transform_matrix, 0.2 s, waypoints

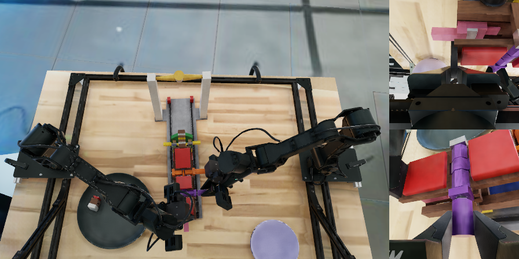R -113 -50 98, -33 70 -63, 91 7 -41, 19. L -198 0 121, 2 -71 -70, 100 8 -4, 8. Camera -307 -1 1037, 40 -1 -92, 1 -100 2
right matrix: 0.243 0.910 -0.335 -0.113 0.710 0.069 0.701 -0.050 0.661 -0.408 -0.629 0.098; gripper: 0.019
left matrix: -0.086 0.996 0.023 -0.198 0.701 0.077 -0.709 0.000 -0.708 -0.044 -0.704 0.121; gripper: 0.008

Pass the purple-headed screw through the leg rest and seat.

right matrix: 0.348 0.825 -0.446 -0.112 0.719 0.071 0.692 -0.050 0.602 -0.561 -0.568 0.097; gripper: 0.007
left matrix: -0.086 0.996 0.023 -0.198 0.701 0.077 -0.709 0.000 -0.708 -0.045 -0.705 0.121; gripper: 0.000
